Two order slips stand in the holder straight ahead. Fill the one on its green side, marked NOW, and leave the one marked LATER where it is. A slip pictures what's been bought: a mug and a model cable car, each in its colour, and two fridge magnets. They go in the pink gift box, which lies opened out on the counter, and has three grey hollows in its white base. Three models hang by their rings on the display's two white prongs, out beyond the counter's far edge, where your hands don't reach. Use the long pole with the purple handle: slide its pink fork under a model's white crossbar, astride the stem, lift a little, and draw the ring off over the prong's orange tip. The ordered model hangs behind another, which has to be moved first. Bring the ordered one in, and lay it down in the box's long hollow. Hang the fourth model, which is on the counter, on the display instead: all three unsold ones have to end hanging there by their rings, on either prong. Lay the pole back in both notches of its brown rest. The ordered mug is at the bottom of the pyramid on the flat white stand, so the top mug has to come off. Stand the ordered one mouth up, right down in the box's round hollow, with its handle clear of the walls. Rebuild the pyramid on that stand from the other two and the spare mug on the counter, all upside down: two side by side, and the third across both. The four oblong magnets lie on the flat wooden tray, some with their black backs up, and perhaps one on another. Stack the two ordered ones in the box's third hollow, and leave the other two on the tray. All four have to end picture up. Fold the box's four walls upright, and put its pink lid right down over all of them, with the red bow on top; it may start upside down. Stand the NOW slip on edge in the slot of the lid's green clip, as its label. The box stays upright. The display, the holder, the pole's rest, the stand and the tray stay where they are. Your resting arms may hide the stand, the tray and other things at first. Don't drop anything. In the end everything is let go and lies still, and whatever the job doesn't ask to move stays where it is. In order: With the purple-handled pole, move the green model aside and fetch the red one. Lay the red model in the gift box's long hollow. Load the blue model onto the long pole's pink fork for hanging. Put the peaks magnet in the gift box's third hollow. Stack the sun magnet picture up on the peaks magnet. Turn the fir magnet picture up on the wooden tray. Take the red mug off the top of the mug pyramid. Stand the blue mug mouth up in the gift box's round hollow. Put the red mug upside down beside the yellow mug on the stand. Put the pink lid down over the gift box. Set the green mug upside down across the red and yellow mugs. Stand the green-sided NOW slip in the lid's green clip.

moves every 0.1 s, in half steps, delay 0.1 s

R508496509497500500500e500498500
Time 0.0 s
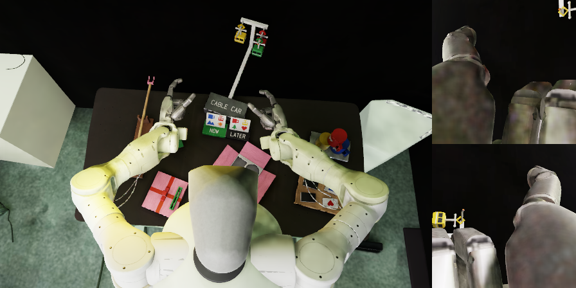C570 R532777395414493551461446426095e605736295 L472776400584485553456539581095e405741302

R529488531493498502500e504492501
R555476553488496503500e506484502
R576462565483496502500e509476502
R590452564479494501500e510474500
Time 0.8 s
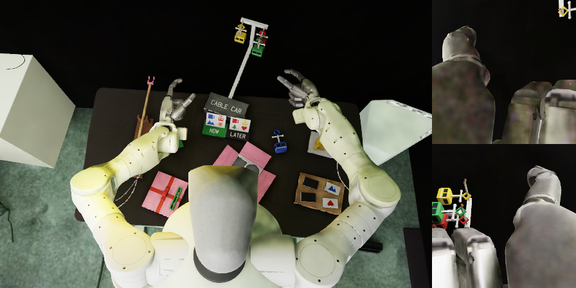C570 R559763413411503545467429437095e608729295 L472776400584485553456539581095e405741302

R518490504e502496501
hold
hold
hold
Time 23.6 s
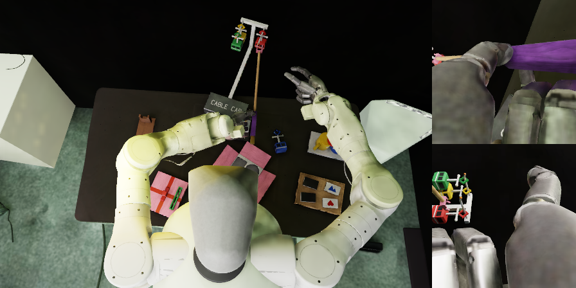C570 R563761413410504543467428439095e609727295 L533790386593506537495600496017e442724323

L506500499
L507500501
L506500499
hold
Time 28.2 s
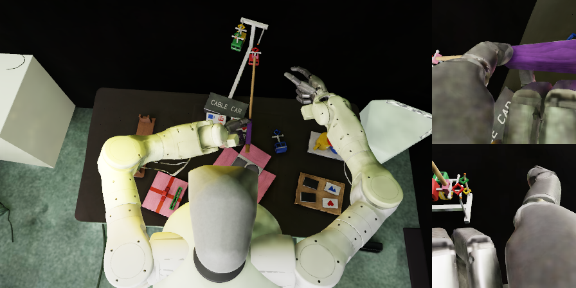C570 R563761413410504543467428439095e609727295 L527785376593506538496600496017e429721321

L498500496
L498500496
L497500495
L497500495
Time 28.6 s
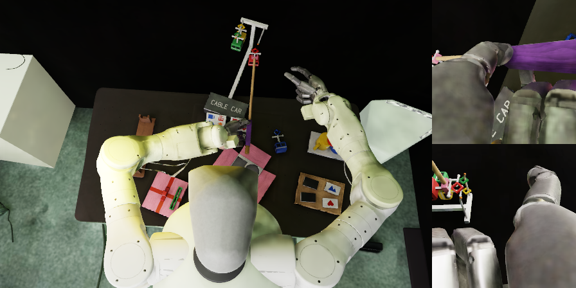C570 R563761413410504543467428439095e609727295 L527785374593506538496600496017e428721321

L497500495
L497500495
L495500493
L496498492
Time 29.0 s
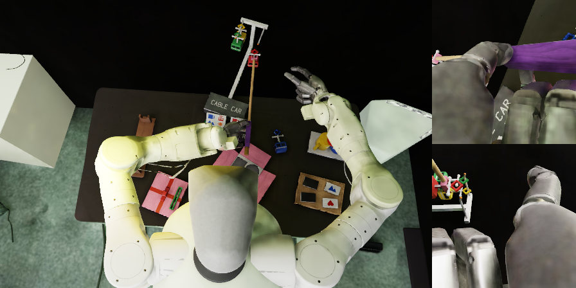C570 R563761413410504543467428439095e609727295 L526785373593506538496600496017e427721320

L498500496
hold
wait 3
L494500498500502500490
L489500494500504500490
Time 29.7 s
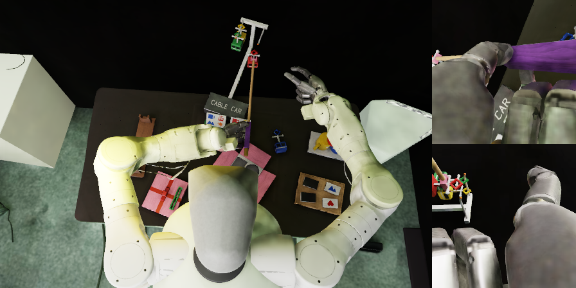C570 R563761413410504543467428439095e609727295 L526785372593506537495600496017e426721320

L486498492500506500490
L486498492
L483500492500504500490
L483500489502506501490
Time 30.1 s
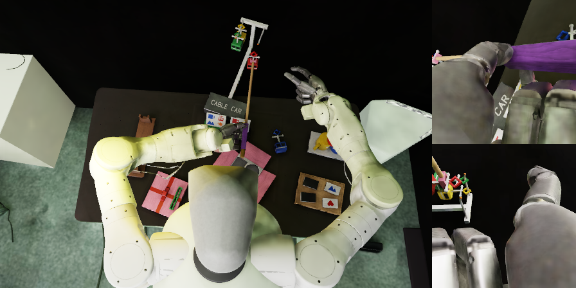C570 R563761413410504543467428439095e609727295 L523785371594506534495600496017e424720319

L483500489502508501490
L480500489500508500490
L476500489500508500490
L477498487500508500490
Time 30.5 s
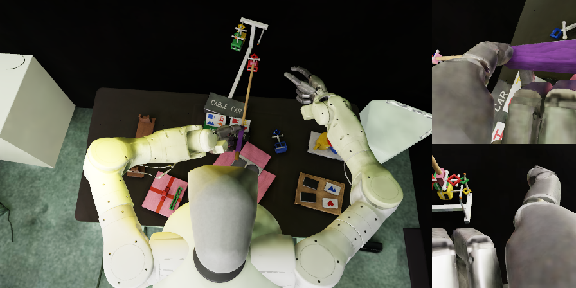C570 R563761413410504543467428439095e609727295 L519785368595506529495600497017e420718318

L477498487499508502490
L477500487499508502490
L477500487500508500490
L477500487500508500490
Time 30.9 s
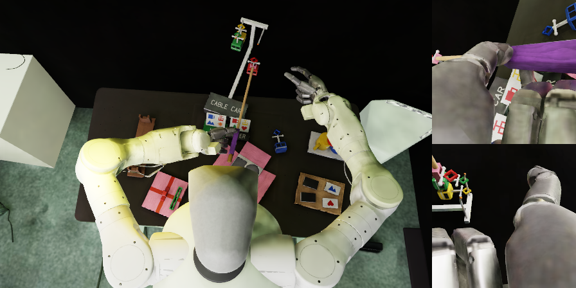C570 R563761413410504543467428439095e609727295 L514785366597507523494600496017e416716317

L477500487500508500490
L476500486500508500490
L476500486500508500490
L477500487500508500490
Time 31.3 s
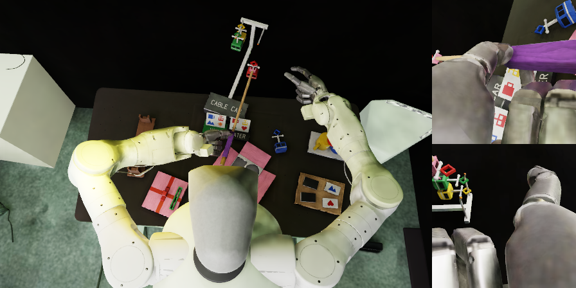C570 R563761413410504543467428439095e609727295 L508785363598507518494600497017e412714315

L477500487500508500490
L477498487500508500490
L476498486500508500490
L476500486500508500490
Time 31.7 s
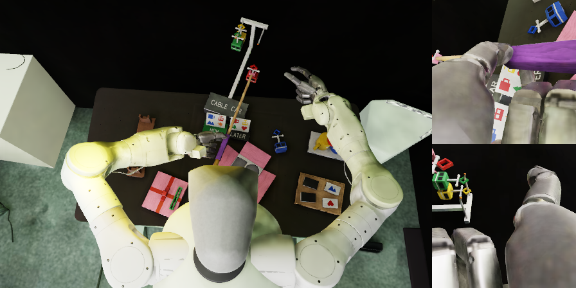C570 R563761413410504543467428439095e609727295 L503785360599507512494600497017e409712312

L477500487500508500490
L477500487500508500490
L477500487500508500490
L477500487500508500490
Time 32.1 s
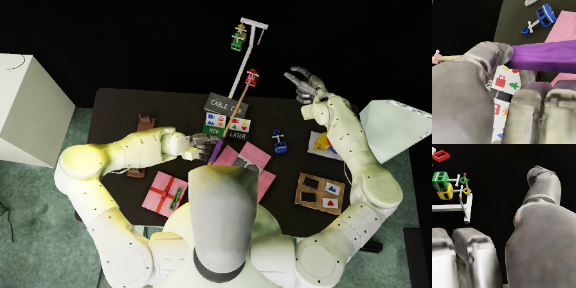C570 R563761413410504543467428439095e609727295 L498785357600506506494600498017e406711310

L486500492
L488500493500504500490
L485500490500506500490e498484499
L486500492e500482500
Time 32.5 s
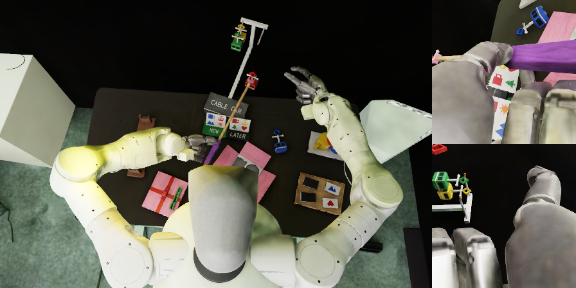C570 R563761413410504543467428439095e609727295 L495785355600506502494600498017e404710309

L488498493500504500490
L486500492500506500490
L488500493
L489500494499504502490
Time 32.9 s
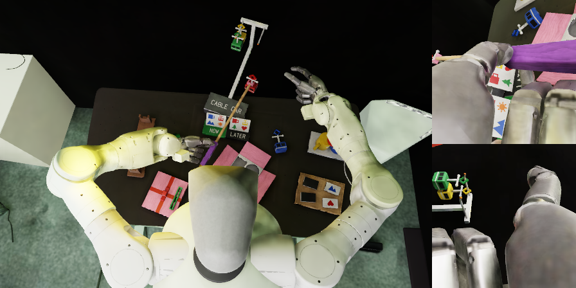C570 R563761413410504543467428439095e609727295 L492785354600506498494600498017e403708308

L491500493
L491500495500502500490
L492500497500504500490e506484502
L494500495e509482505
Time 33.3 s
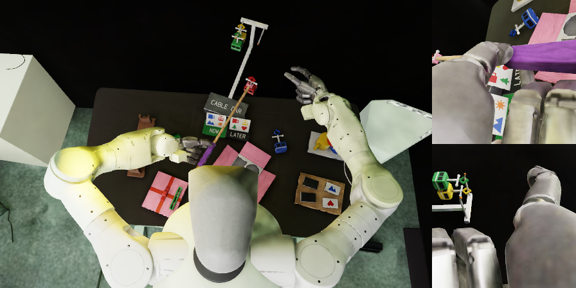C570 R563761413410504543467428439095e609727295 L490785353600507496493600498017e402707307

L495498496
L494500495500502500490
L494500498
L495500496
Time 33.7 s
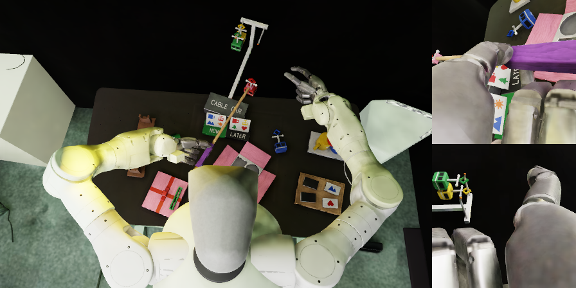C570 R563761413410504543467428439095e609727295 L488785352600507495493600498017e403705308

L495500496500502500490
L494500495e509486505
L492500497500504500490e509484505
L495498496
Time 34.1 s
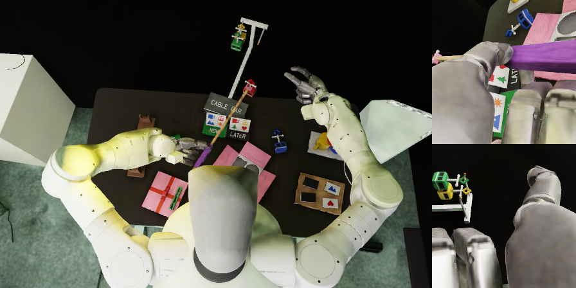C570 R563761413410504543467428439095e609727295 L487785351600507493493600498017e403704307

L494500495
L494500495500502500490
L495500496
Le508492503
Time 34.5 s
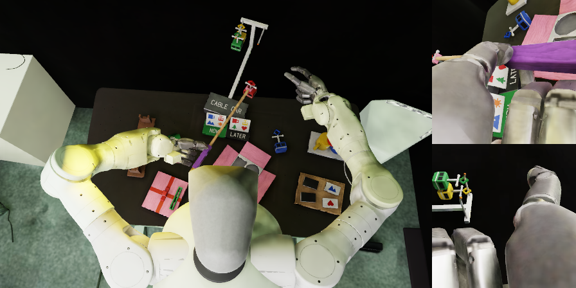C570 R563761413410504543467428439095e609727295 L486785350599507492493600498017e403703307

Le509492505
hold
hold
L491500495500504500490
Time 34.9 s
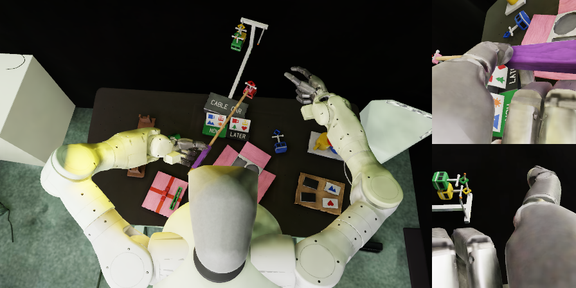C570 R563761413410504543467428439095e609727295 L486785350599507492493600498017e403702308

L480500489500508500490
L474500487500508500490
L476500486500508500490
L477500487500508500490e501484498
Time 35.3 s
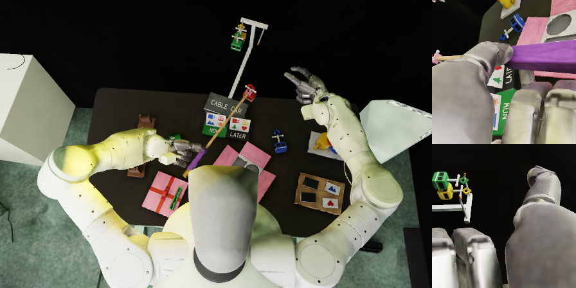C570 R563761413410504543467428439095e609727295 L482785348599507486493600499017e402701306

L477500487500508500490e506482499
L479498488500508500490
L477500487500508500490
L474500487500508500490
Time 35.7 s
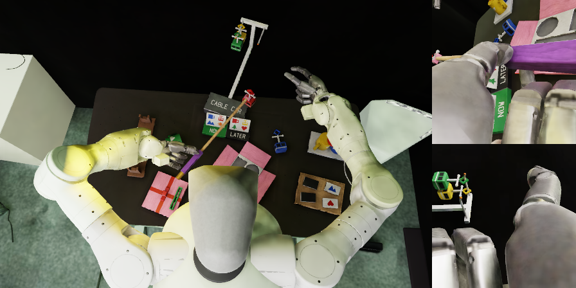C570 R563761413410504543467428439095e609727295 L477785345598506480493600499017e402699305

L476500489499508502490
L477500487499508502490e507482501
L477500487500508500490e510480503
L477498487500508500490
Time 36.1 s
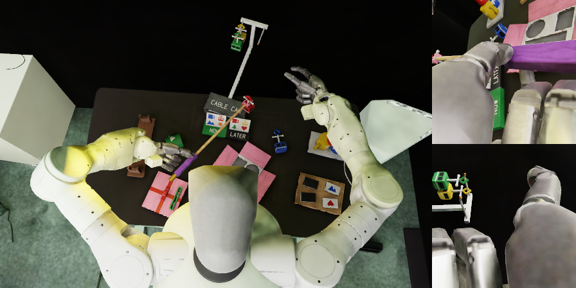C570 R563761413410504543467428439095e609727295 L471785343596507474493600499017e401698304

L476500486502508501490
L476500489502508501490
L476500489500508500490e506488502
L476500486500508500490e510486503
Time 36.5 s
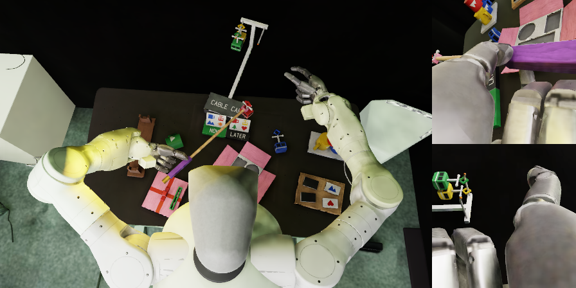C570 R563761413410504543467428439095e609727295 L466785340595507469492600500017e400696303

L477498487500508500490
L477500487500508500490
L477500487500508500490
L477500487500508500490
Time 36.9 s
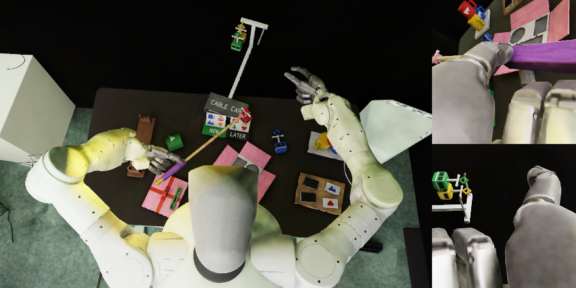C570 R563761413410504543467428439095e609727295 L461785337593507463493600500017e401694303

L477500487500508500490e508490503
L476500489500508500490e509488505
L476498489500508500490
L477500487499508502490
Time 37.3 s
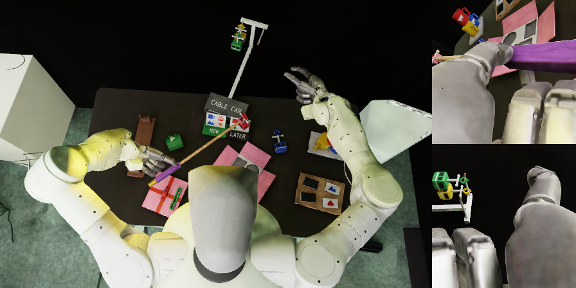C570 R563761413410504543467428439095e609727295 L456785335590507457493600500017e401693303

L477500487499508502490
L486500492
L488500493500504500490
L483500492
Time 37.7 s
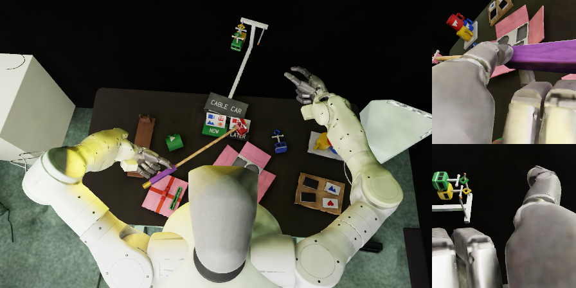C570 R563761413410504543467428439095e609727295 L453785333588507453492600500017e400693302

L485500493500504500490
L485500493500506500490e504494501
L486500492
L488498493500504500490
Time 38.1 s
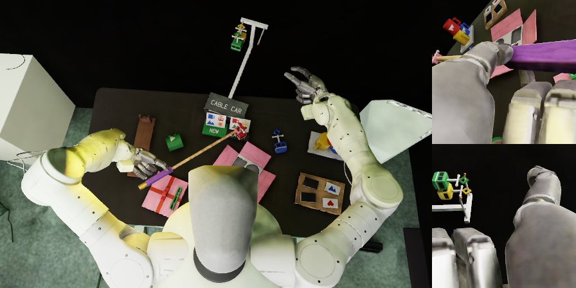C570 R563761413410504543467428439095e609727295 L449785331586507450492600501017e400693302

L489498494
L491500495500504500490
L491500495
L491500495
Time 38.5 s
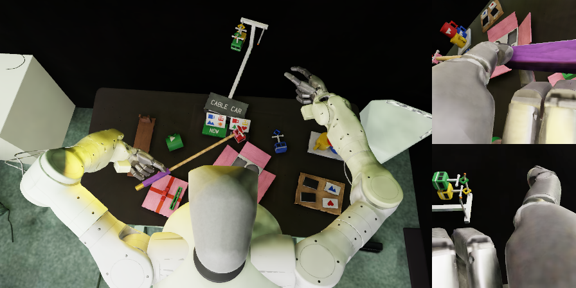C570 R563761413410504543467428439095e609727295 L447785330585507448492600501016e399693301

L491500495500502500490
L492498497
L494498498500502500490
L495500496
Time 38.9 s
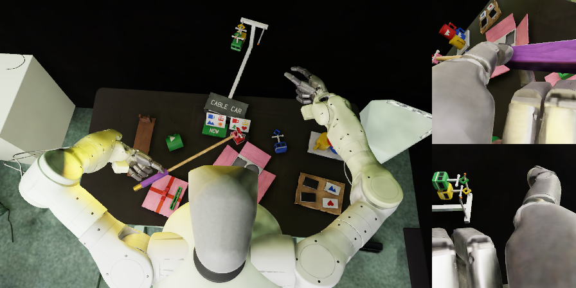C570 R563761413410504543467428439095e609727295 L446785329584507447492600501016e398693300

L495500496500502500490
L492500497
L492500497500502500490
L492500497
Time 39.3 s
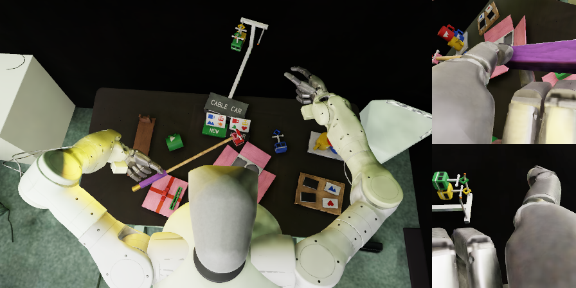C570 R563761413410504543467428439095e609727295 L444785328584507446492600501016e398693300

L494500498500502500490
L494498498500504500490
L494498495
L495500496
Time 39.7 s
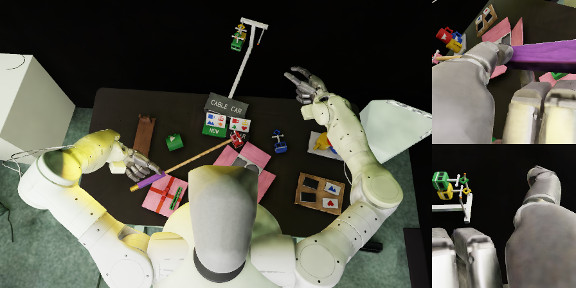C570 R563761413410504543467428439095e609727295 L443785328582507444492600501016e398694300

hold
hold
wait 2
R500500497501498498500e501502498
R502502488509492495500e503508492
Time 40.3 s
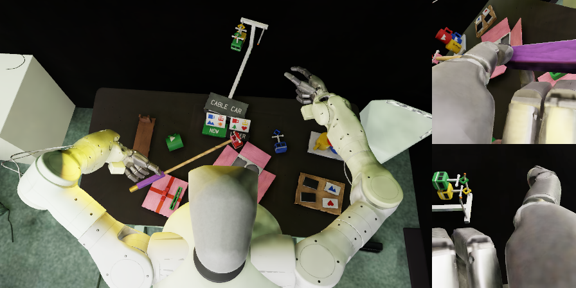C570 R563761413410504543467428438095e609728295 L443785327582507444493600501016e397694300

R506508477517482488500e506514487
R507516465521474483500e508520483
R508522455522472482500e508522481
R508528448518472484500e509520479
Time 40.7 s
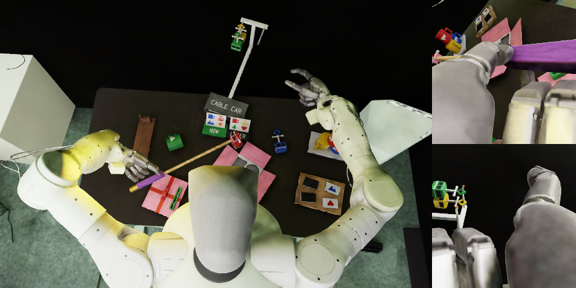C570 R564763407405509530471440425095e610731293 L443785327582507444493600501016e397694300

R510532449512472484500e508518481
R510530455508478486500e504514485
R507518472503486492500e503508490
R503506490501494498500e500504497
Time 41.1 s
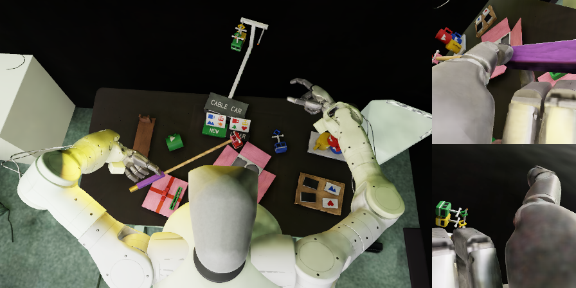C570 R566769397402517514480450416095e611734289 L443785327582507444492600501016e397694300

hold
hold
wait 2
R495504496501498498500e500500500
R482512494503494492500e498502503
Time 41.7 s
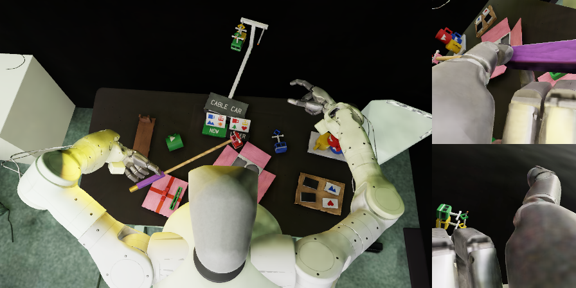C570 R566770396402517512481451415095e611734289 L443785327582507444492600501016e397694300

R465520490510488485500e492506507
R448528482515480481500e490510510
R434538473519472479500e486512512
R425542466523466475500e483512515
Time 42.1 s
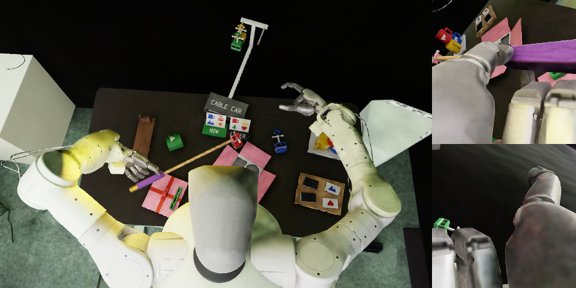C570 R557775393404528502486460409095e610736290 L443785327582507444492600501016e397694300

R421544458525464474500e484512513
R417546450527460476500e482514514
R421548442524456476500e480514515
R426548439523454477500e480512515
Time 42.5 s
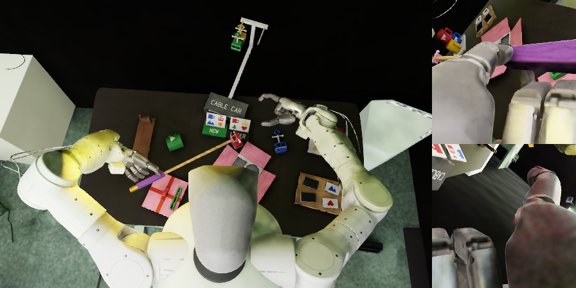C570 R540785383414548483508480402095e606738293 L443785327582507444492600501016e397694300

R435546441523456480500e480512512
R444540442521460483500e484512510
R457534448516466487500e487510507
R471524462512474492500e489506507
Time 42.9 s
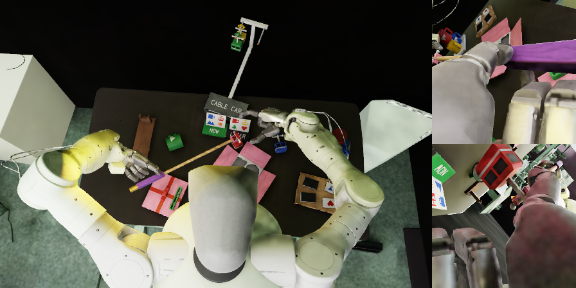C570 R528795370430563467537492407095e602741296 L443785327582507444492600501016e397694300

R483514479507484495500e493504505
R493504492502494497500e497502500
hold
hold
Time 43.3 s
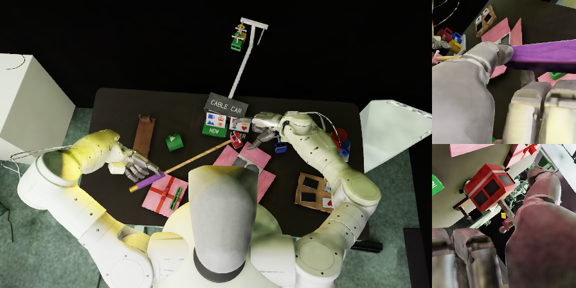C570 R525797366436567463546495411095e601742296 L443785327582507444492600501016e397694300

hold
hold
R502506501497502500465
R501508498497502500465
R495508496500500500489
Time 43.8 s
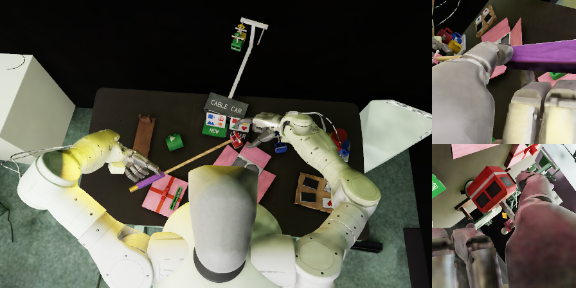C570 R525798366436567463545494411065e601742296 L443785327582507444492600501016e397694300

R494506498
R492506497
R492506497
R492506497
